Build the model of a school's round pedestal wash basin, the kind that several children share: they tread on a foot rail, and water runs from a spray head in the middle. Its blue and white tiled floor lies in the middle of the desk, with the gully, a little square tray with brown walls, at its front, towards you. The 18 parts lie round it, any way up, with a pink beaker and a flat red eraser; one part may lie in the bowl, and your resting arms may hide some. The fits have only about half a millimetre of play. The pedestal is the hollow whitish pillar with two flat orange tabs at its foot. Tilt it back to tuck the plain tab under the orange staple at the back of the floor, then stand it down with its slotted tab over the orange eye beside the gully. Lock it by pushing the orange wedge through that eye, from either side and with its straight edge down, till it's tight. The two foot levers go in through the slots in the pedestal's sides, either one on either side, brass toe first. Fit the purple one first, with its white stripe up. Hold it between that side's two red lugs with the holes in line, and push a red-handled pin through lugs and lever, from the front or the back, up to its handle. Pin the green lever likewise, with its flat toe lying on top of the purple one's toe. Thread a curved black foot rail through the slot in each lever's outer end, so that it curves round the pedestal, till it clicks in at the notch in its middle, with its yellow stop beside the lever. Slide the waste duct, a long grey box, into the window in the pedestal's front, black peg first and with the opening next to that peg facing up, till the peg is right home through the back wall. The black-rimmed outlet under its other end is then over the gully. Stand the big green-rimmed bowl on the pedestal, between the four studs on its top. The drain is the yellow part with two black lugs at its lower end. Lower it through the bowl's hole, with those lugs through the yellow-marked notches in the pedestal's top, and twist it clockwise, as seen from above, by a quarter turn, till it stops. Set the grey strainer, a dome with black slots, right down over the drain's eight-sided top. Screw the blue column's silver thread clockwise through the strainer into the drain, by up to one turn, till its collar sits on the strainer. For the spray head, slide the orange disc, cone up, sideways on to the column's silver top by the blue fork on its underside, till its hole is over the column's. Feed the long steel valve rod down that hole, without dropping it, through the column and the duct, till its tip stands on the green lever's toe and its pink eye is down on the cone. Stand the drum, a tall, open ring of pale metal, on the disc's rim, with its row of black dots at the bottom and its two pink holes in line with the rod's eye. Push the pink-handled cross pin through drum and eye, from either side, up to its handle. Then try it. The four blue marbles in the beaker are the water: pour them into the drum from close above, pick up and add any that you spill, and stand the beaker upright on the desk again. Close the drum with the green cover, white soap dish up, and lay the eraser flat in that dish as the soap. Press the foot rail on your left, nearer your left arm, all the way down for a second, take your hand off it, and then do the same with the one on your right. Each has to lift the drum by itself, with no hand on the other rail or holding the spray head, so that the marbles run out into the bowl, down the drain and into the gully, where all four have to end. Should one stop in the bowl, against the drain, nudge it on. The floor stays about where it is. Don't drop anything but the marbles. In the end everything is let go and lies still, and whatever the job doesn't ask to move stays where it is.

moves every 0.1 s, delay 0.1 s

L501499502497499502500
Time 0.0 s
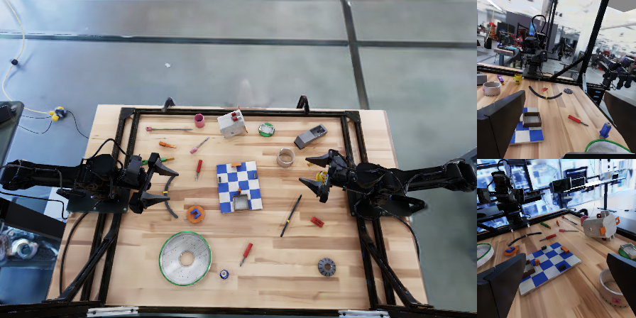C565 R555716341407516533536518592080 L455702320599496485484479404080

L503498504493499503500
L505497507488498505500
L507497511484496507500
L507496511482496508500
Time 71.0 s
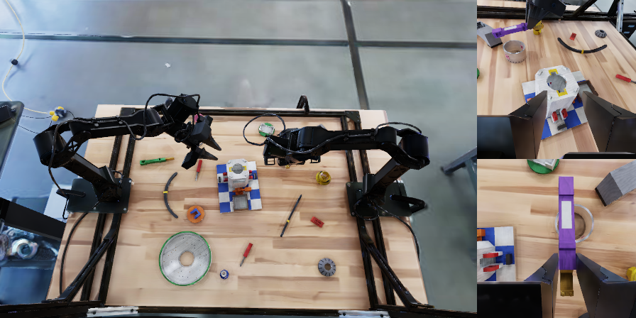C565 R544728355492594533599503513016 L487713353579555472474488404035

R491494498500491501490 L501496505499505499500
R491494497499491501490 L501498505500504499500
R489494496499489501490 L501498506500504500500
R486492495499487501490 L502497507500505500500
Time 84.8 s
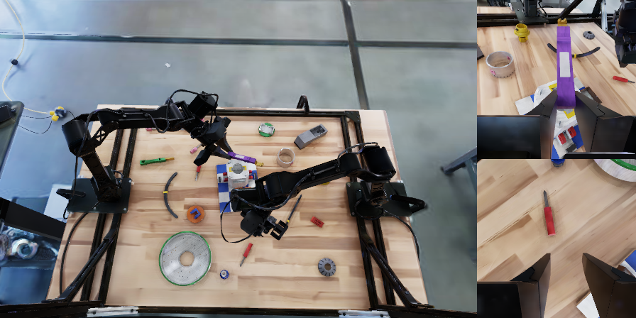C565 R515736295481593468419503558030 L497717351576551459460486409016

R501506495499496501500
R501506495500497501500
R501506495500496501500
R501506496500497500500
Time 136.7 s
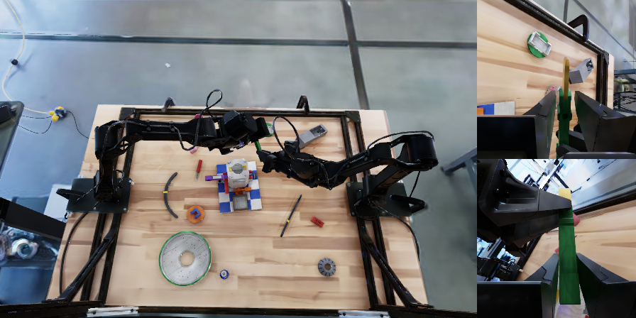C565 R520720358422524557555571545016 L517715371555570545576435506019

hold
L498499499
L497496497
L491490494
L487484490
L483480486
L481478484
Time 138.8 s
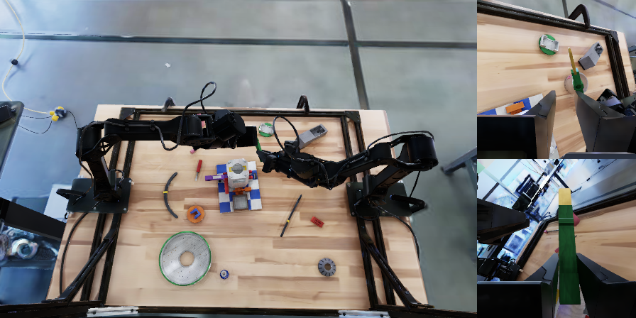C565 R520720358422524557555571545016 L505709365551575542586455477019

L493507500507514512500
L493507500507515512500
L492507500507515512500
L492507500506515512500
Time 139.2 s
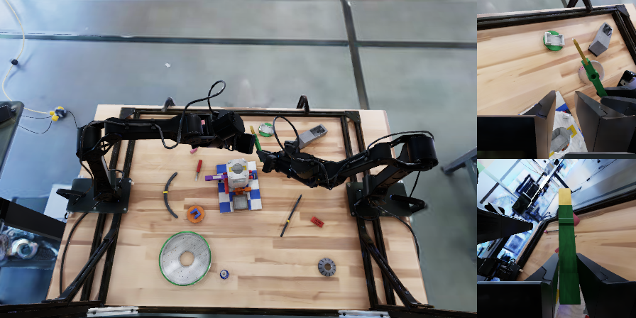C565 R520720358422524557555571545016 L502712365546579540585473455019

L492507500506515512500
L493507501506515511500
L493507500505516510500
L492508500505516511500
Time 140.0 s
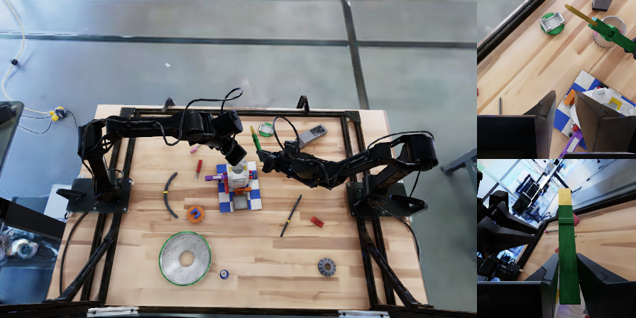C565 R520720358422524557555571545016 L496718365538586533560505420019

L492508500504517510500
L492507501504517510500
L492508500504517510500
L492508499503517510500
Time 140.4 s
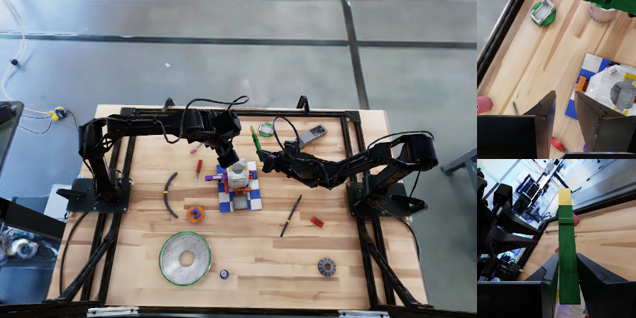C565 R520720358422524557555571545016 L493721365534589530538516409019

L492508499503518509500
L492508500502518509500
L492507500502518509500
L492506500502518509500
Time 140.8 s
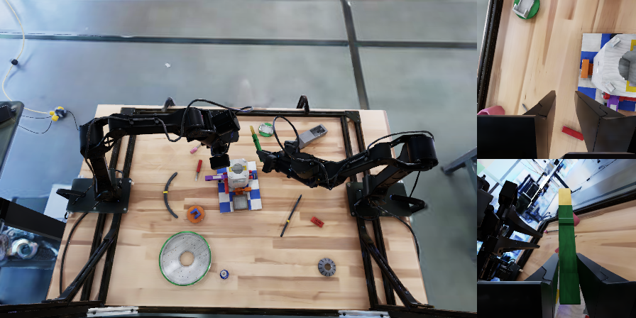C565 R520720358422524557555571545016 L490724365529592525512522403019

L492507500502518508500
L492507499502518508500
L492508499501518508500
L492508499501519508500
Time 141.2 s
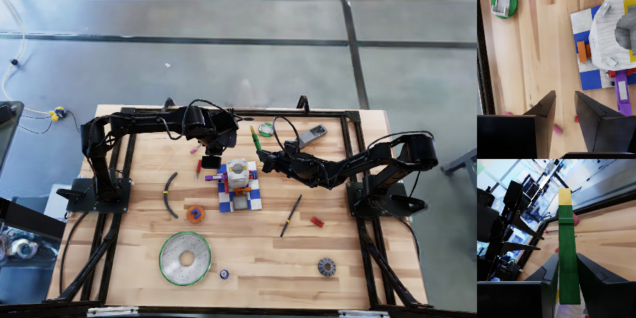C565 R520720358422524557555571545016 L486727365524595521485525404019

L492508500500519507500
L492507500500519507500
L491508500500519507500
L492507499500519506500
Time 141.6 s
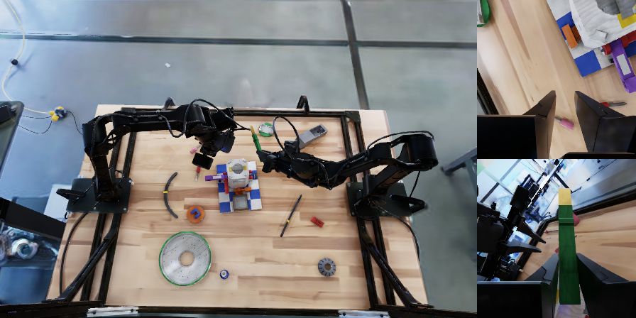C565 R520720358422524557555571545016 L483730365519597515458522412019

L492508500500519506500
L491508500499519506500
L491508500499519506500
L492508500499519505500
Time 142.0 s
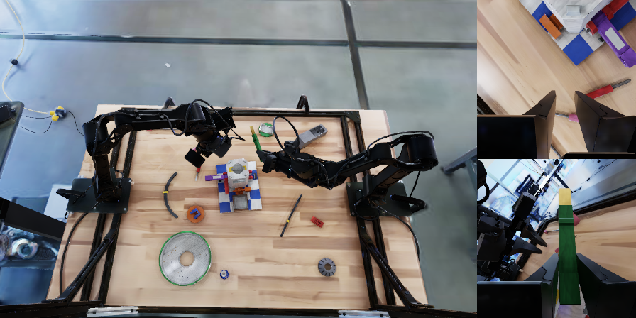C565 R520720358422524557555571545016 L480733365515598509435517426019

L492507500499520505513
L492507499498520505512
L491507500498520504508
L491507500498519503500
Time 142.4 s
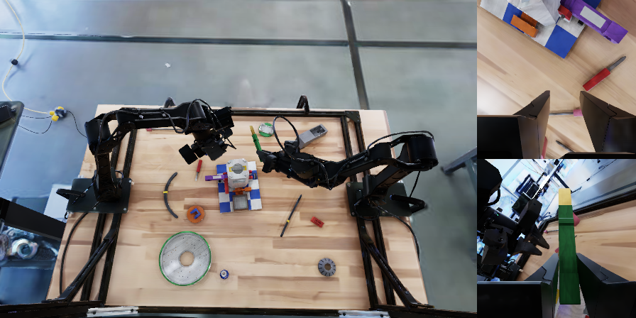C565 R520720358422524557555571545016 L476735365510599503416510446030

L491508500497519504500
L492507499497520504500
L492508499497520503500
L492507500497520502500
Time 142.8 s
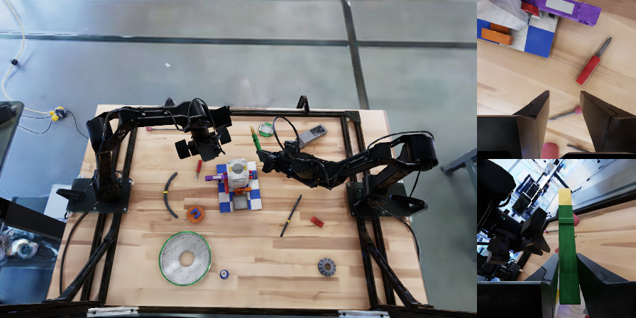C565 R520720358422524557555571545016 L473738365505600497404504471030

L491508500496519502500
L492507499496519502500
L495505499498512501500
L495504500498510501500
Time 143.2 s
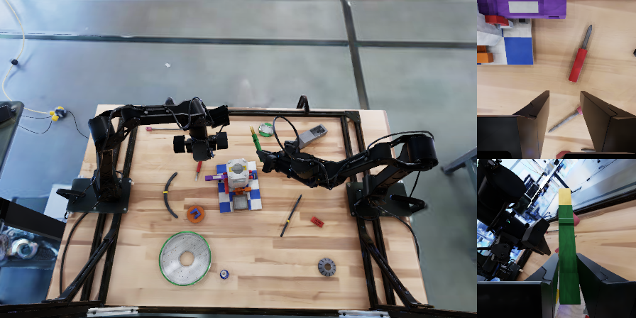C565 R520720358422524557555571545016 L469741365502600492400501495030

L495504500498510500500
L495504500497511500500
L497503500498507501500
L497503500498507501500
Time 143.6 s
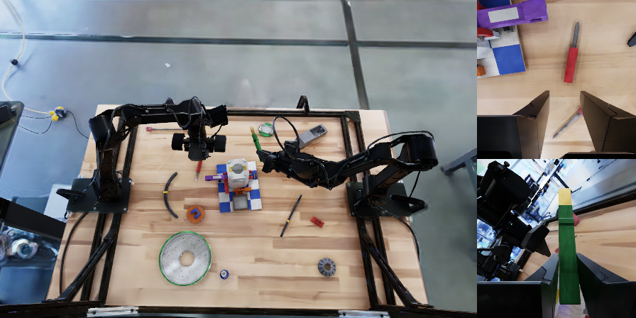C565 R520720358422524557555571545016 L468742365500599488400501507030

L497502500498508500500
L496503500498509500500
L496503499498507500500
L498502499499504500500
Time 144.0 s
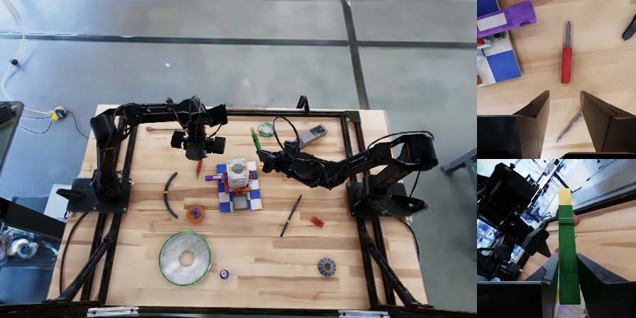C565 R520720358422524557555571545016 L466743365499599486401501517030

hold
hold
hold
L499503500
L499506499
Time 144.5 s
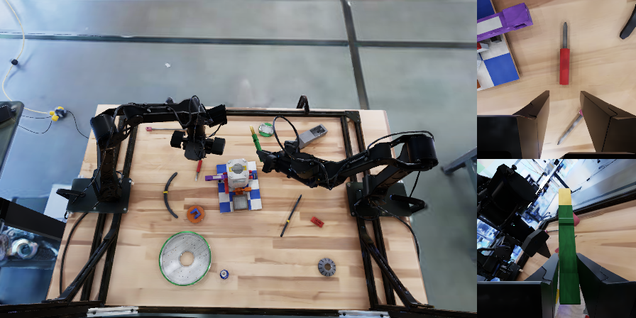C565 R520720358422524557555571545016 L466744365498599485402501518030

L499510498
L499512498
L499513498
L499512498
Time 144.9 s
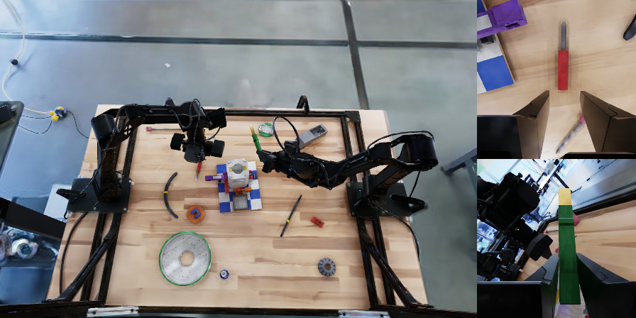C565 R520720358422524557555571545016 L465748364498599485402501518030

L499511498
L499510498
L500506500
L500505499
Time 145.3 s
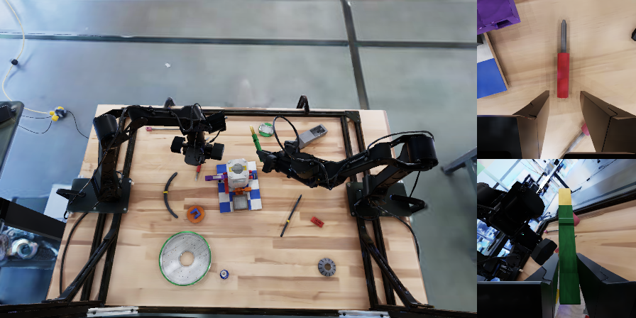C565 R520720358422524557555571545016 L465752364498599485402501518030

L500505499
L500504500
L500504500
L501505500
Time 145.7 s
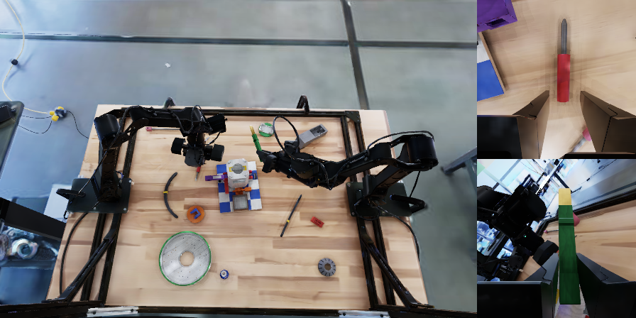C565 R520720358422524557555571545016 L465754363498599485402501518030

L501504499
L500503499
L500504500
L500503500500501500470
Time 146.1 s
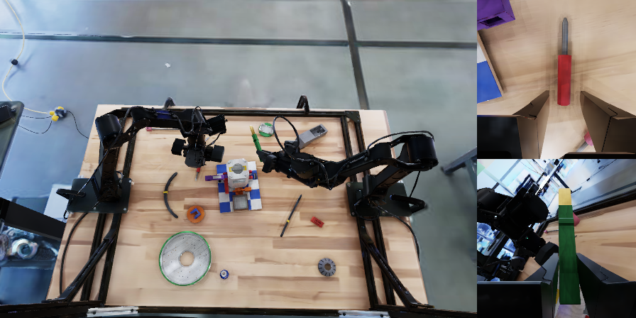C565 R520720358422524557555571545016 L465755363498599485402501518030

L500501500500501500470
L500500500500500500482
L500500500500500500489
L501500499500500500489
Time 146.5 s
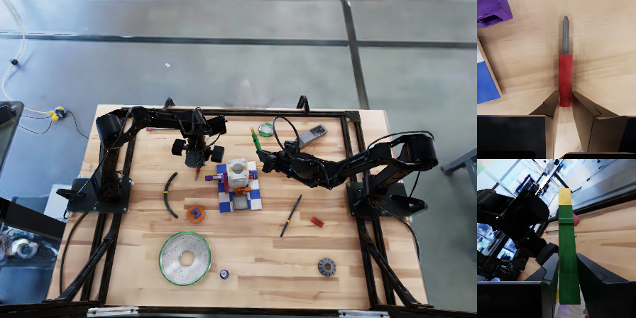C565 R520720358422524557555571545016 L465756363498599485402501519012

L501500499500500500489
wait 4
R502503499501497498490 L500494500
R505505500503495496490 L499489500
R505506499504493496490 L501485502
R505505499504493496490 L501485503
R505505499504493496490 L501485503500500499490
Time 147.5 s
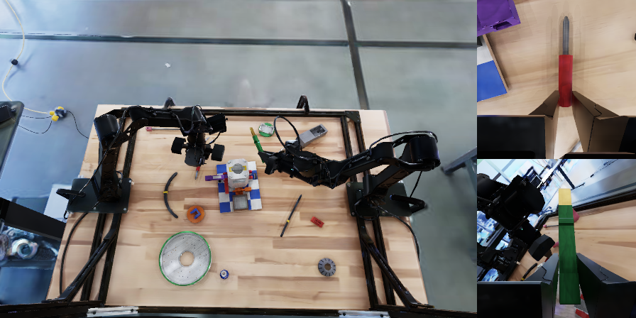C565 R522722358418526552554566552016 L465751364498599485402501518012

R505505499504493496490 L501485503
R504504498503495497490 L501487503
R504504498503495497490 L503490506501500498490
R504504499504494496490 L505491509501500497490
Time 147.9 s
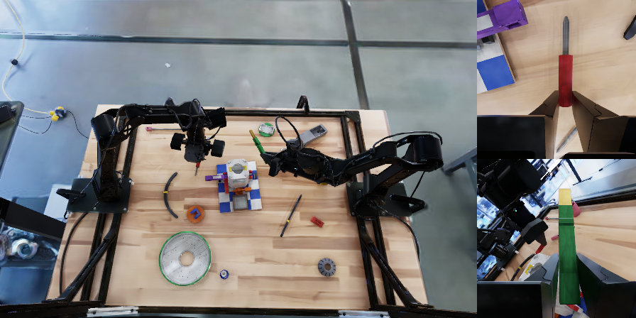C565 R523724358416528547553561559016 L466746365499599485402501518012

R504505499504493496490 L506491511501500497490
R505506498504493495490 L506491511501500497490
R504505499503495496490 L504494508
R503503499503495497490 L505494507501499498490
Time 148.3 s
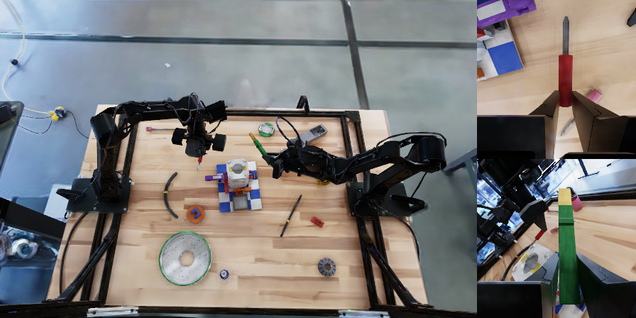C565 R525726357414531540551555567016 L468743369503599487402505518012

R504504499503495497490 L507493509501499497490
R504505499503495497490 L509491510500499497490
R504504499503495497490 L509492510500499497490
R504504498503494496490 L509491511501499497490
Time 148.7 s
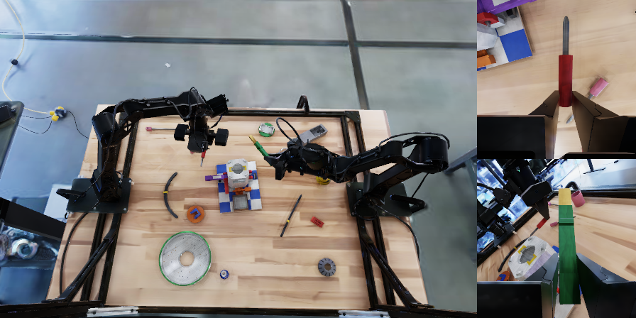C565 R527727357413533536548551571016 L471740372506599487402508516012

R503503499503495497490 L507493509501499497490
R503504499503496497490 L508493507500499497490
R503504500503496497490 L509493507499499497490
R504505499503495497490 L511492509500499497490
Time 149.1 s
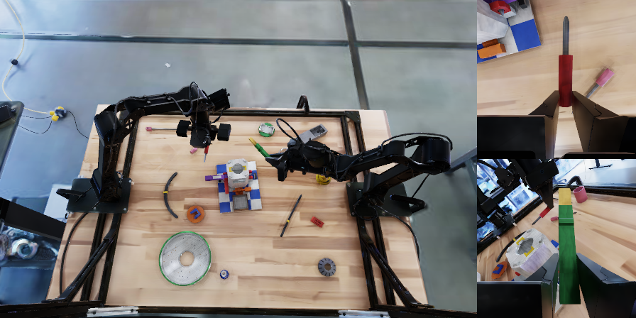C565 R528729356412536531546546576016 L475737376510599488402512515012

R504504498503495497490 L511493508500498497490
R504504498502495497490 L511492508500498497490
R503503499503495497490 L510493509500498497490
R502503500502497498490 L507495506500499497490
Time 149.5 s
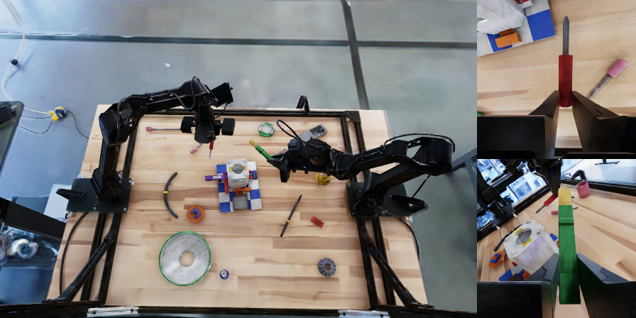C565 R529730356412539526542542581016 L479735379514598488402516513012

R502503499502497498490 L508496505500499497490
R503504499502496497490 L511495505499498497490
R504504499503495497490 L513494507499498497490
R504504499503495497490 L513494506499498496490
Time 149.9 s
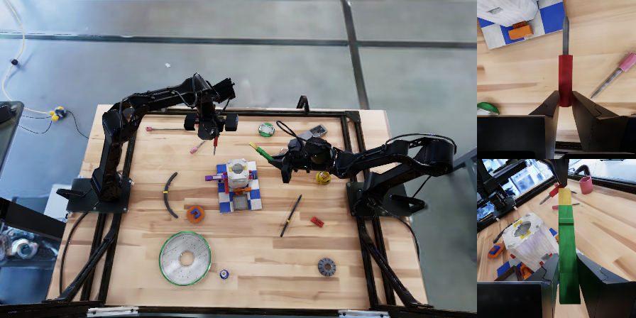C565 R531731356412541523539537584016 L483733381518598487403520511012

R504504499503495497490 L513494506499498496490
R503504499503495497490 L513494506499498496490
R503503500502497498490 L509495505
R503503499502496498490 L510497503499498498490
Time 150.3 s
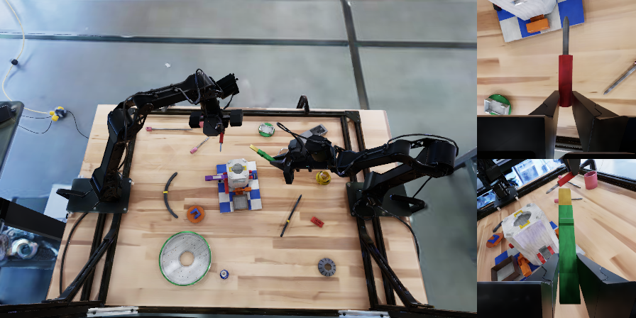C565 R532733355412544519535533588016 L488731383523596487403524508012

R503503499502495497490 L513500502499497497490
R504504499503495497490 L515499502498497496490
R503503499503495497490 L515499502498498497490
R504503499503495497490 L515498502498498497490
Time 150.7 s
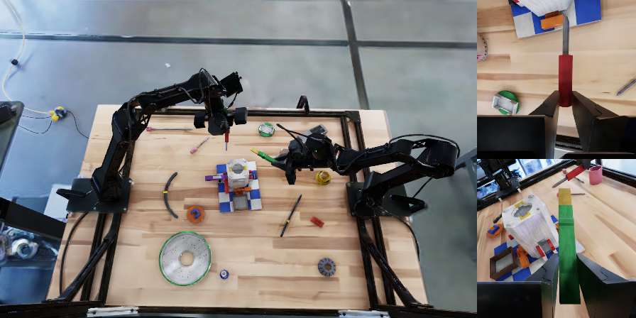C565 R533734355413547515531529591016 L493731384527595485404528504012

R504503499503495497490 L515498503499498496490
R502503499501497498490 L510499501499498497490
R502503499501497498490 L509502500499498498490
R503503499502495498490 L512505498498498498490
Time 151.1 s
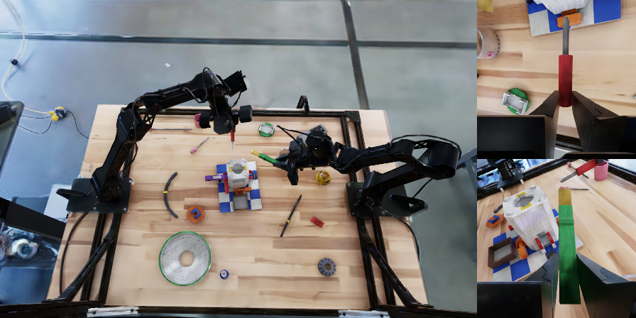C565 R535735354414549511527526593016 L498731384531594485405531501012

R505504500503494497490 L514505498497498498490
R504503499504494497490 L514505498497498498490
R504504499503495497490 L514505498498498497490
R503503499503496497490 L512505498498498497490
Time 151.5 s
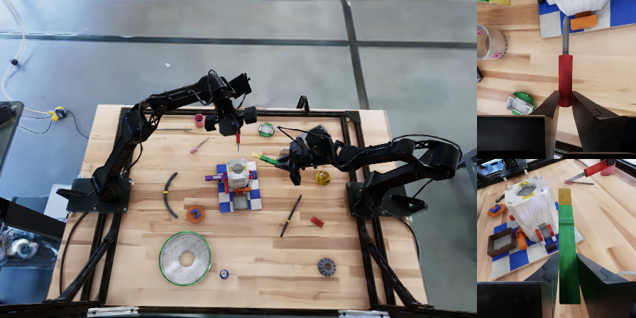C565 R536737354415553506520521596016 L503734383534592482406534497012

R504503499503495497490 L510508496
R505504499503493497490 L509509494498498499490
R506505500504493496490 L509510494498498499490
R505505499504493496490 L508511494497498499490
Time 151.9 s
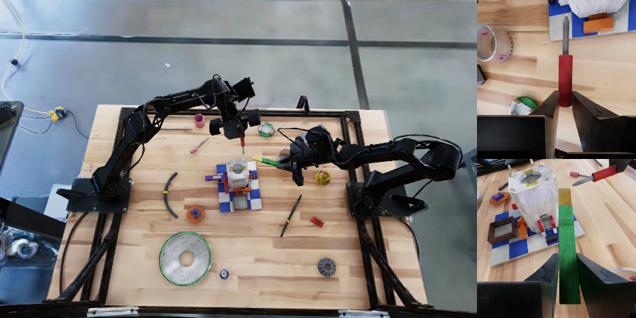C565 R538739354418557502513517598016 L507737381536591481407536494012

R504504499503495497490 L506508496
R504504499504494497490 L505508495
R506506499504492495490 L505509494499499500490
R506506499505491495490 L504511494
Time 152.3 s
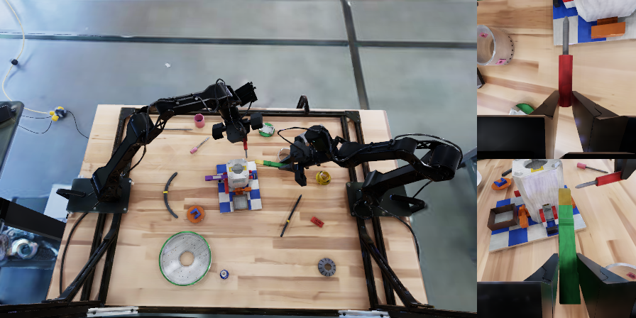C565 R540740353421561497505511599016 L509741378537591480407536492012

R505505498504493496490 L503509494498499500490
R505506499504494496490 L502507495
R505506499504493495490 L501506495
R505506499504493496490 L501507495
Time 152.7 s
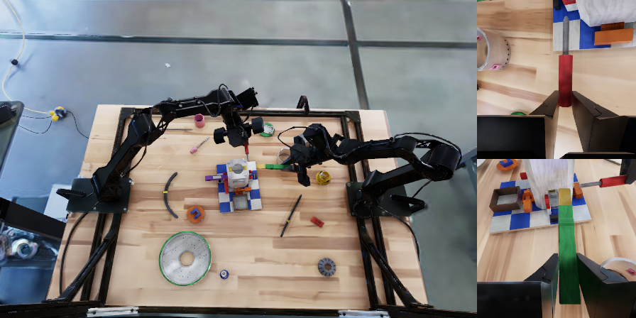C565 R543743353426566493496506600016 L510745376537590478407536490012

R504506500504494496490 L502505495
R502503500502497498490 L501503497
R500504499501498498490 L500503497
R498504500 L500504497
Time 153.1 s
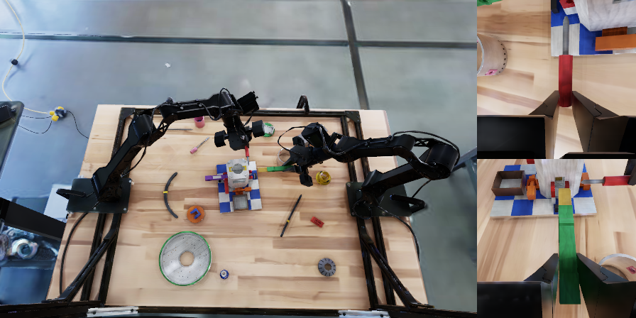C565 R544744352429569491490503599016 L510746375537590478407536490012

R498505499501498499490 L501503496
R497504500 L501503497
R498504499501498499490 L500502498
R498503500 L500502498
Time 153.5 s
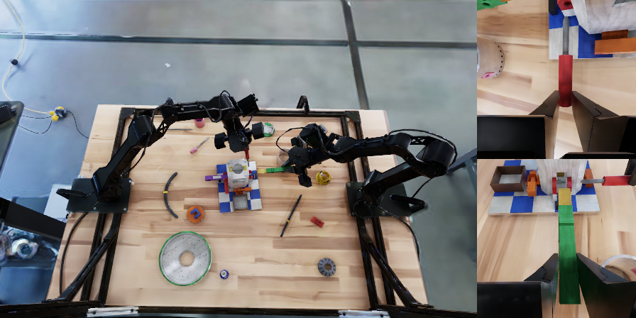C565 R543746352430570490488502599016 L511748373537590478407536490012

R497503500 L500502498
R497504499 L500503498
R496503499 L500503498
R496503500 L500502498
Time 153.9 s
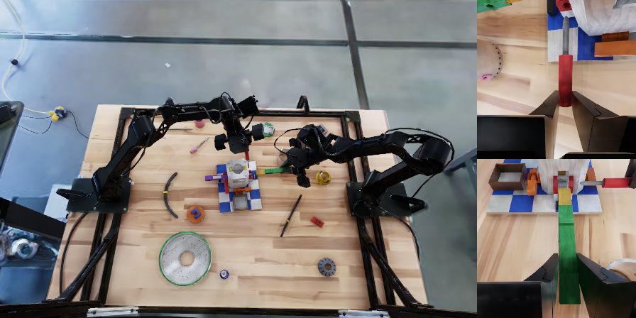C565 R542747352430571490488502599016 L511749373537590478407536490012

R497504500 L500501498
R497504500
R496504500
R497503500
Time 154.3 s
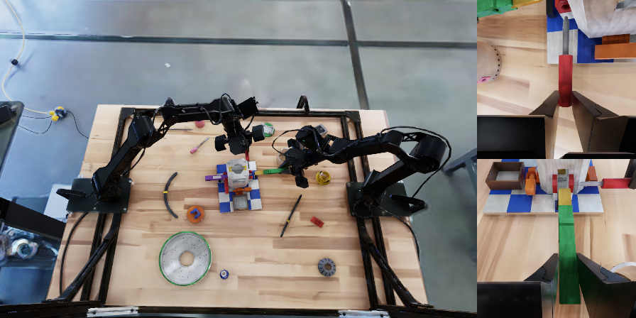C565 R541749352430571490488502599016 L511749372537590478407536490012

R498501500
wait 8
R499501499
R498500498499500501490
R498500499
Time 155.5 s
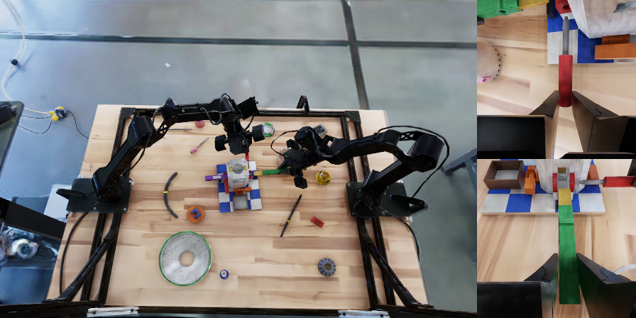C565 R540749351430571490487502599016 L511749372537590478407536490012

R499500500
hold
hold
hold
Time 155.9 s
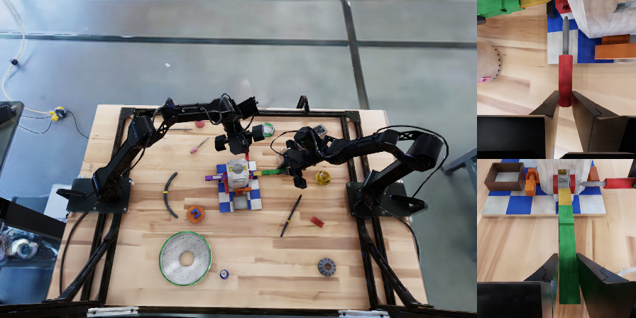C565 R539749351429570489487502599016 L511749372537590478407536490012

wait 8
R498500500
R496499499
R495499499
R495499499
R496500500
R496500500
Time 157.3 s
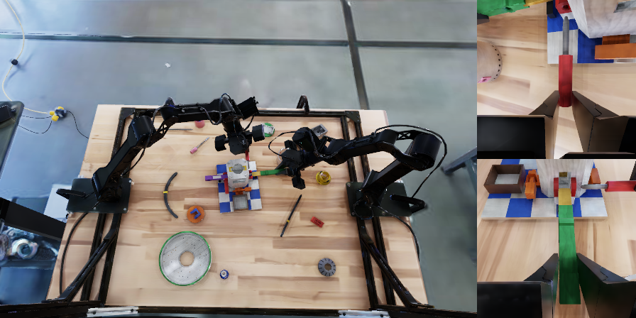C565 R538749351429570489487502599016 L511749372537590478407536490012

R496499500
R495499500
R495499500
R496500500
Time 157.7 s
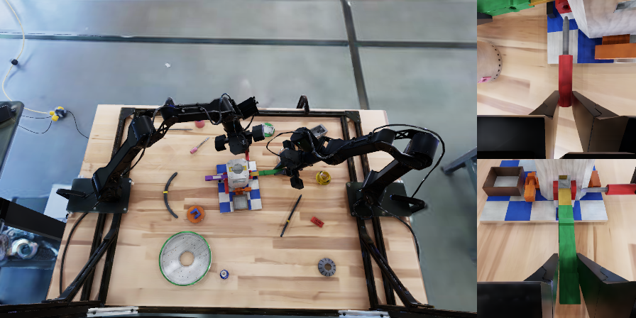C565 R536749351430570489487502599016 L511749372537590478407536490012

R496499500
R496499500
R495500499
R495499499
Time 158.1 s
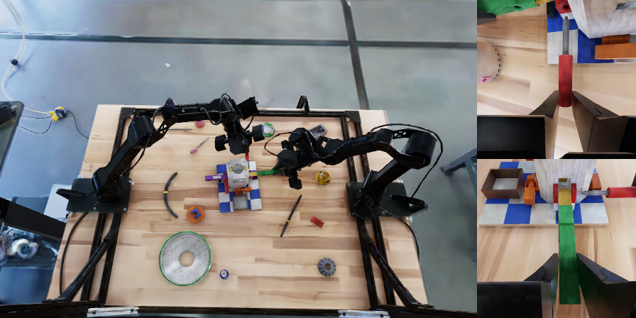C565 R535749351430570490487502599016 L511749372537590478407536490012

R497499500
R496500500
R496500500
R495499499
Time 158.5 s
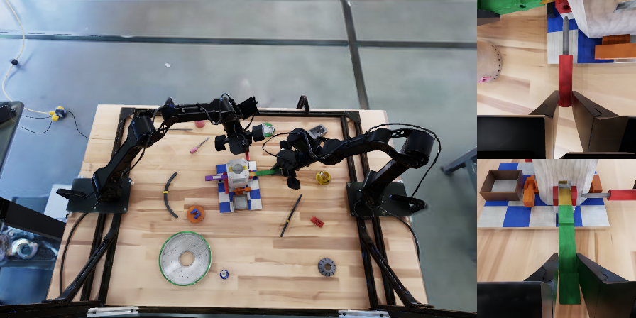C565 R533749351430570489487502599016 L511749372537590478407536490012

R495499499
R496499500
R496500499
R495499500
